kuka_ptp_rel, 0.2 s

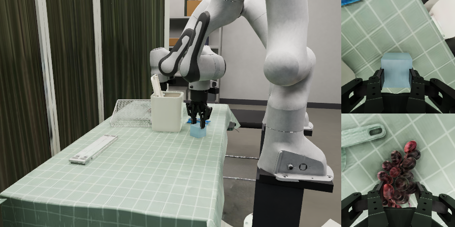R joints -3 37 -2 -108 -7 143 75, 616 -321 28, -5 -9 -100, -87 49 0, 48. L joints -17 11 -18 -152 11 161 29, 335 -8 57, 0 0 -100, -87 49 0, 38. Camera 59 1199 446, 31 -91 -27, -95 -32 0

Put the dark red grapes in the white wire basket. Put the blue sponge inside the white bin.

R: GRIP(40.4)
L: GRIP(0.2)
